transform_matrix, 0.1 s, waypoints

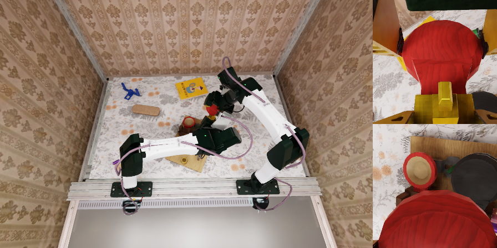R 316 -101 241, 25 37 -89, -26 -86 -43, 67. L 247 -83 246, 91 -6 -41, -25 -86 -44, 33. Camera -169 16 958, 49 2 -87, -1 -100 -3
right matrix: 0.934 -0.257 0.247 0.316 -0.337 -0.864 0.375 -0.101 0.117 -0.433 -0.894 0.241; gripper: 0.067
left matrix: 0.330 -0.250 0.911 0.247 -0.499 -0.865 -0.057 -0.083 0.802 -0.435 -0.410 0.246; gripper: 0.033

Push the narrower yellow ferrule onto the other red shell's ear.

right matrix: 0.946 -0.277 0.171 0.300 -0.324 -0.851 0.413 -0.093 0.031 -0.446 -0.895 0.241; gripper: 0.027
left matrix: 0.320 -0.230 0.919 0.250 -0.488 -0.872 -0.049 -0.081 0.812 -0.432 -0.391 0.248; gripper: 0.000
